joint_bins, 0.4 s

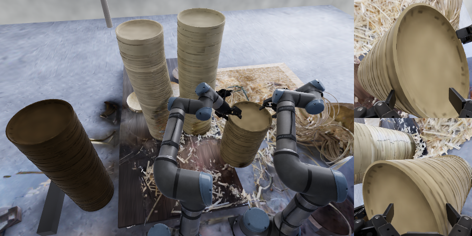R joints -115 -99 -71 -103 126 3, 502 -456 436, 22 55 -81, -41 -70 -59, 88. L joints -110 -107 -68 -87 47 12, 495 -265 435, -13 -69 -72, -53 -56 63, 88. Camera -244 202 1320, 67 -11 -74, -16 -99 0

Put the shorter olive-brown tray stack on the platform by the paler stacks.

138 131 124 134 127 134 255 135 134 121 126 128 132 255
